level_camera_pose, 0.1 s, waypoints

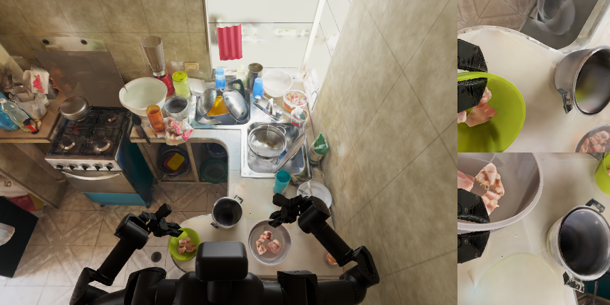R 196 1285 458, -53 85 -1, 20 14 97, 9. L -260 1325 426, 59 80 10, 42 -20 -88, 6. Camera 1411, -1 82 57, 100 1 0
R549821364447585499520514597009 L435831357559580510542480412006

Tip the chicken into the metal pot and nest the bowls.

R549821364446584499519513597000 L435831356560579509541479411000
